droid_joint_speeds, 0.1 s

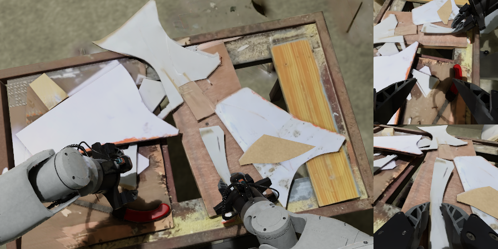R joints -104 -42 34 -110 47 9 -39, 244 -124 38, 62 19 -76, 29 -96 0, 25. L joints 29 -27 12 -113 -36 33 -21, 291 114 130, 7 -42 -90, -99 -17 0, 78. Camera 98 13 1205, 26 -5 -97, -19 -98 0

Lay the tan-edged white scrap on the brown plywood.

[0.01, -0.04, -0.02, 0.09, -0.02, -0.03, 0.03, 0.87, 0.00, 0.00, 0.00, 0.00, 0.00, 0.00, 0.00, 0.00]
